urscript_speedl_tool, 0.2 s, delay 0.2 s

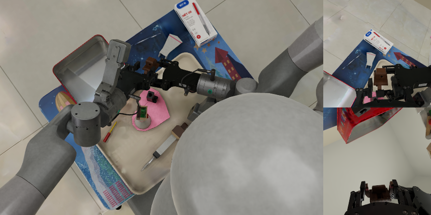R -26 1056 270, -93 21 30, -37 -45 -81, 52. L -46 1001 260, 44 63 65, 90 -25 -37, 38. Camera 1241, 0 99 16, 100 0 0

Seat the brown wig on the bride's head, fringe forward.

speedl(in_tool([0.000, 0.000, 0.000, 0.00, 0.00, 0.00]), a=5) # right
rq_move(90) # right
speedl(in_tool([0.007, 0.002, 0.060, -0.05, -0.08, 0.06]), a=5) # left
rq_move(122) # left
